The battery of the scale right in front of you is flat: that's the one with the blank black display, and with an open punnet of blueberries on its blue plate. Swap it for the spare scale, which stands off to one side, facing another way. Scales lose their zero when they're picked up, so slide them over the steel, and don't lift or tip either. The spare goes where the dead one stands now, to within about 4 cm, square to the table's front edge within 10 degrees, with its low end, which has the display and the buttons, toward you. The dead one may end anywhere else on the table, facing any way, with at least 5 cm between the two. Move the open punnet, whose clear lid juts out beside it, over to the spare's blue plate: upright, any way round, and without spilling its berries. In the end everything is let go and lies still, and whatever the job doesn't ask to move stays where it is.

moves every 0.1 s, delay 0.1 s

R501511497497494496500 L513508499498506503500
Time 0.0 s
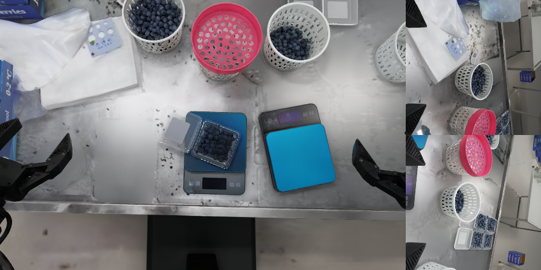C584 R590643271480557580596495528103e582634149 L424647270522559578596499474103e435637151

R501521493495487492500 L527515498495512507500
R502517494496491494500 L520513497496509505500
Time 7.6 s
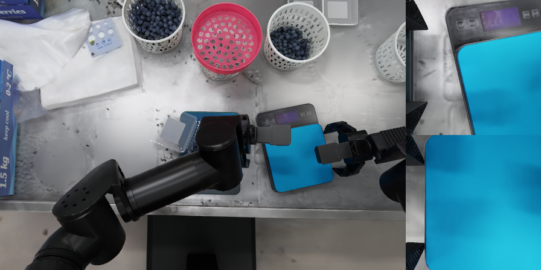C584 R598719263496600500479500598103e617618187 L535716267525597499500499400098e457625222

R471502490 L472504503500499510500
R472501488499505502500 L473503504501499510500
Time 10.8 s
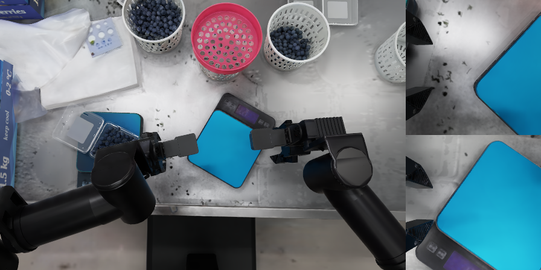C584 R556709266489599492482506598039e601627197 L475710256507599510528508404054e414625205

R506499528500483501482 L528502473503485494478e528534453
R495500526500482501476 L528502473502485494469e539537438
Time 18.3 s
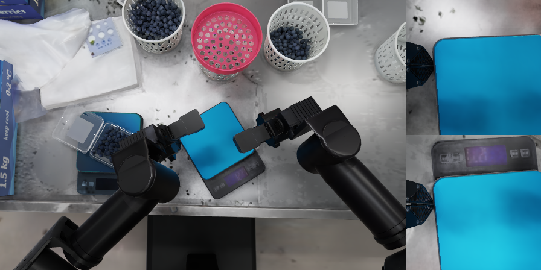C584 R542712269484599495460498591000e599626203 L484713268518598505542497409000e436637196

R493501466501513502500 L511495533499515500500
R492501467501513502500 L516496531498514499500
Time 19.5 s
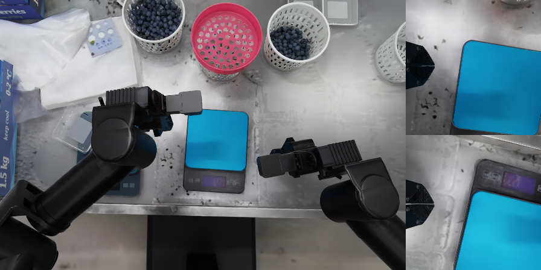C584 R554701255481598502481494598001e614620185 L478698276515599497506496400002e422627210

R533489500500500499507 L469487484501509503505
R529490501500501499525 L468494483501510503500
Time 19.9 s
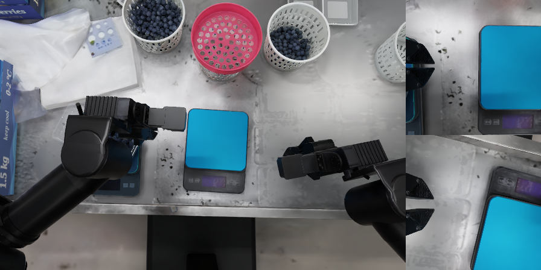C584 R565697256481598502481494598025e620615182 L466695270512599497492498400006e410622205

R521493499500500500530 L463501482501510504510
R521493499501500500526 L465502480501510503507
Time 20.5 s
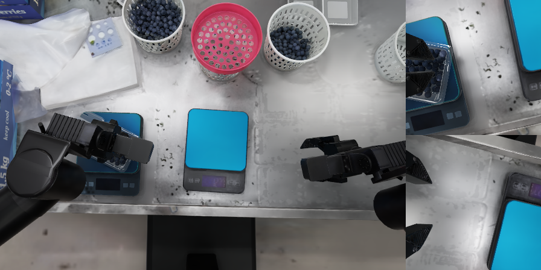C584 R576693255481598502481494598072e626607180 L446695260504600498471500404020e393611194

R514496500500500499507e504495496 L477501488500505502500
R512497500500500499525 L481501490500504502500
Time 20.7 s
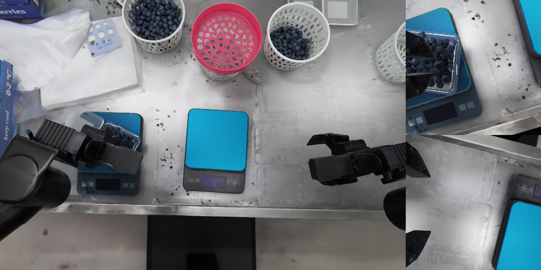C584 R579692256481598503481493598078e627605179 L441695257503600499467500406022e389608192

R510497498499500500524 L484500491501505501500
R511497499499500500518 L483500490500504502500
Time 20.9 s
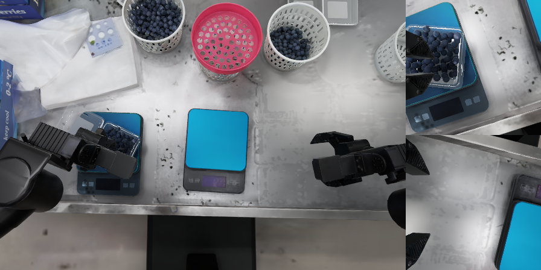C584 R580691255481598502481494598095e628605179 L438695256502600500463501407022e387605190

R510498500500500499508 L486500492500503502500
R508498500 L490500494500503501500
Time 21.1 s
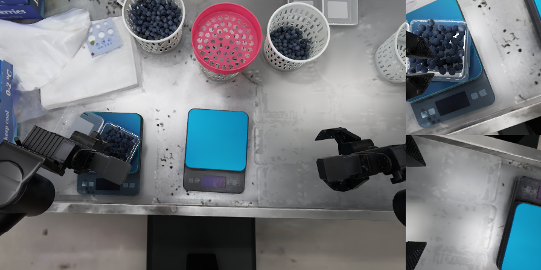C584 R582691255481598502481494598102e628604179 L435695254501600500461500408022e386603189

R506498499 L492500495
R505498499 L493500496500502500500
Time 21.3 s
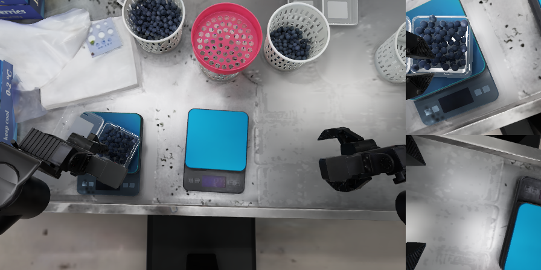C584 R583690255481598502481494598103e629603178 L434695254500600500459500409022e385601189

R505498500 L494500496
R505498500 L494499496500502501500
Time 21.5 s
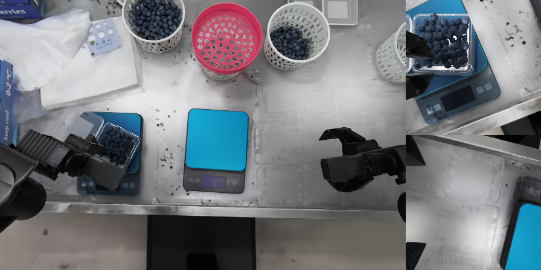C584 R584690255481598502481494598103e629602178 L432696253501600500458500409022e384600188

R505499500 L495499496
R505499500 L495500497
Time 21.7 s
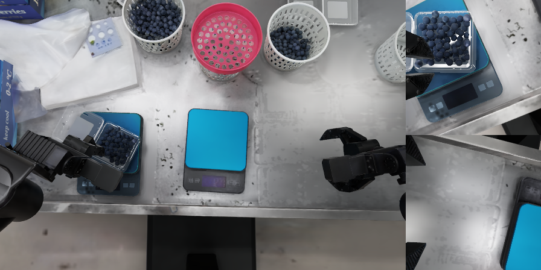C584 R584690255481598502481494598103e629602178 L431695252500600500457500410022e383599188

R504499500 L496500497
R503499500 L498500498
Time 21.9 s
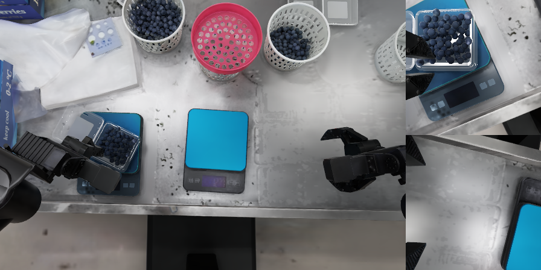C584 R585690255481598502481494598103e630602178 L431695252500600500457500410022e383599187

R502500499
R502500500
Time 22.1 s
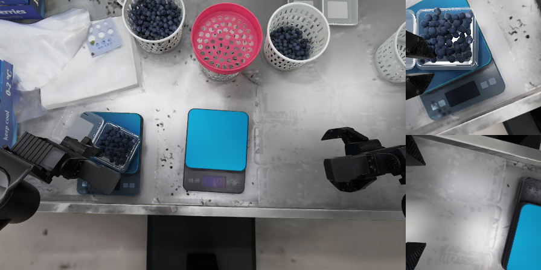C584 R585690255482598502480494598103e630601178 L430695252500600500457500410022e383598187

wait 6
L504511495
L508520491
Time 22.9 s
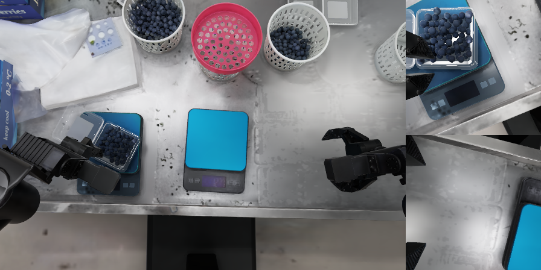C584 R585690255482598502480494598103e630601178 L431696252500600501457501410022e383599187

L507517490
L503514495
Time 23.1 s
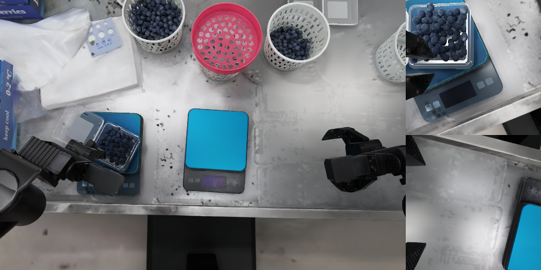C584 R585690255482598502480494598103e630601178 L433700249500600500457500410022e384601187

L500516500
L501514498
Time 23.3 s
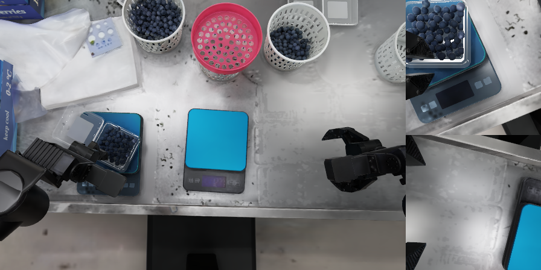C584 R585690255482598502480494598103e630601178 L432703250500600501457500410022e385602187

L501510498
L499506499499499501491
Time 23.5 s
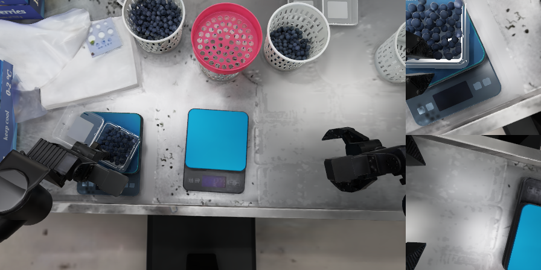C584 R585690255482598502480494598103e630601178 L433705250500600501457501410022e386603187

L500503500499499501490
L501501501500500500481
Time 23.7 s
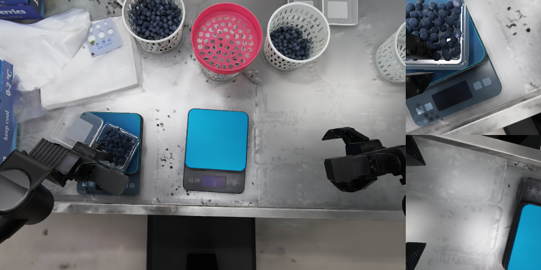C584 R585690255482598502480494598103e630601178 L433705250500600500458500409015e386604187

L501501502500500500485
L500501501500500500489
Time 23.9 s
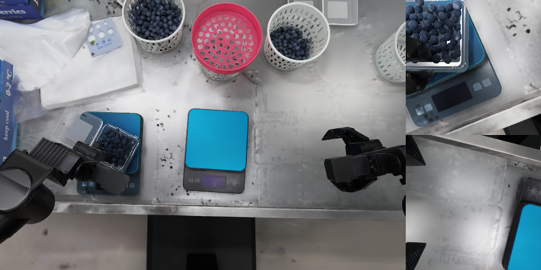C584 R585690255482598502480494598103e630601178 L433705250500600500457500409012e386604187

L500501500500500500489
L500498500500500500489
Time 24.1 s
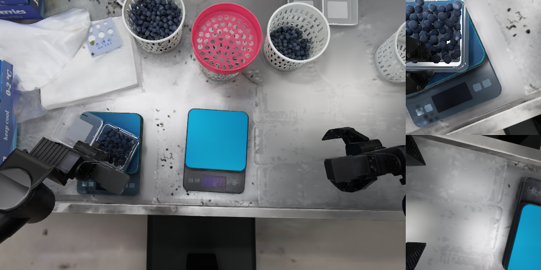C584 R585690255482598502480494598103e630601178 L433705250500600500457500409012e386604187

L500494500
L500487500
L500482502
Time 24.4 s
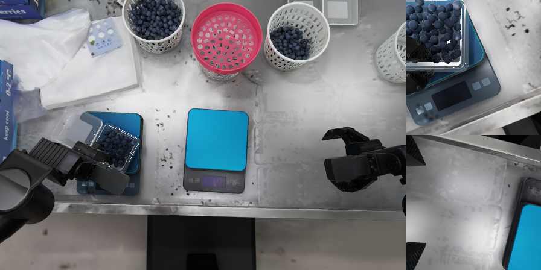C584 R585690255482598502480494598103e630601178 L433703249500600499457499410012e385603187

L499487503
L499495503
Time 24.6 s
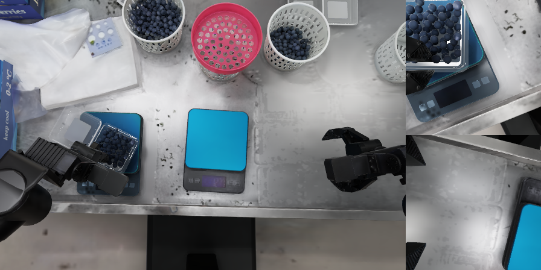C584 R585690255482598502480494598103e630601178 L433700250500600500457500410012e385602187

L499498502
L500499502
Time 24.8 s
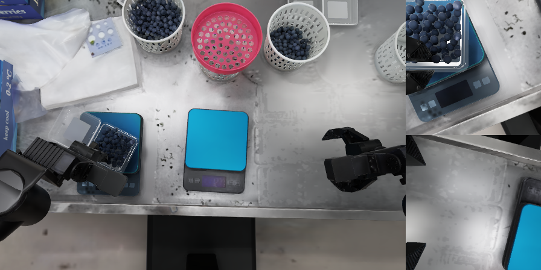C584 R585690255482598502480494598103e630601178 L433700250500600500457500410012e385602187

L500499502
L500499502
L500499502
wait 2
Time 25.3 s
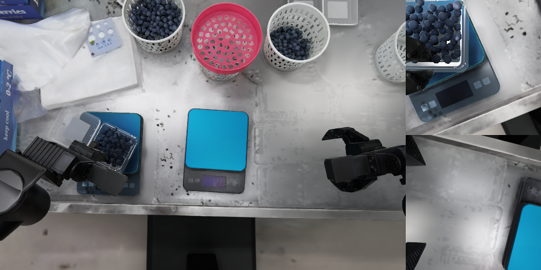C584 R585690255482598502480494598103e630601178 L433700250500600500457500409012e385602187

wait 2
L511500500500497500490
L523499500500495500490
L537500499500494499490
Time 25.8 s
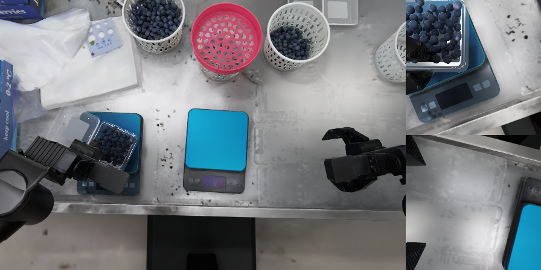C584 R585690255482598502480494598103e630601178 L436700251499600500462500408012e387605188

L540501498500493499490
L543500498500493498490
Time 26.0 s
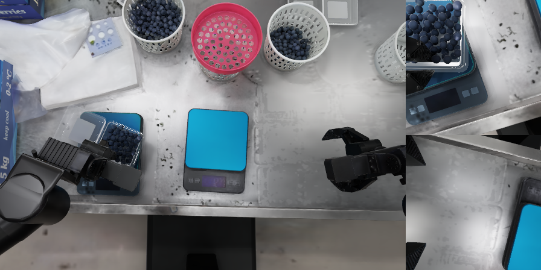C584 R585690255482598502480494598103e630601178 L443700251498600500467500405012e390610189

L530500498499496498490
L529500499499496499490
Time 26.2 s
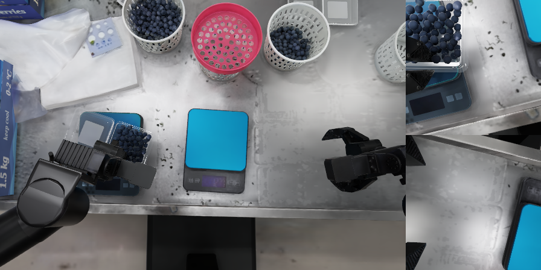C584 R585690255482598502480494598103e630601178 L450699250500600500471500404012e394614191

L532500500500493500490
L542501498500493499490
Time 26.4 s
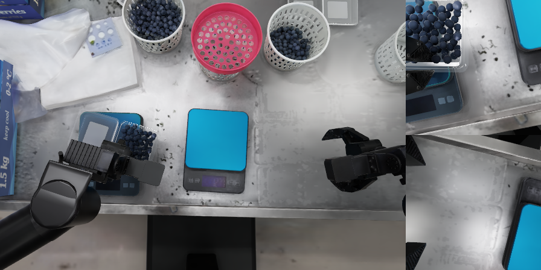C584 R585690255482598502480494598103e630601178 L455699251499600500477500403012e399618193

L528501498500496499490
L529501498500497499490
